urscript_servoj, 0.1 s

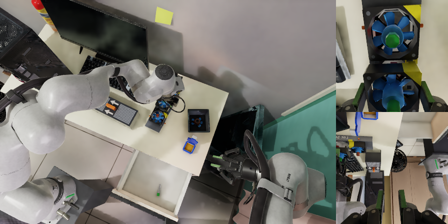R joints -11 -2 -8 -129 44 94 46, 434 -263 287, -14 78 -61, -99 -17 0, 21. L joints 4 39 -28 -99 25 132 -36, 620 64 74, 0 1 -100, 2 -100 -1, 73. Camera 294 -122 1147, 26 13 -96, 47 -88 1
servoj([-0.1956, -0.0336, -0.1378, -2.2547, 0.7646, 1.6382, 0.8105]) # right
rq_move(193) # right
servoj([0.0659, 0.6832, -0.4915, -1.7350, 0.4301, 2.3099, -0.6196]) # left
rq_move(39) # left

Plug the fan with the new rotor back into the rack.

rq_move(192) # right
servoj([0.0604, 0.7042, -0.4834, -1.7402, 0.4381, 2.3335, -0.6255]) # left
rq_move(158) # left
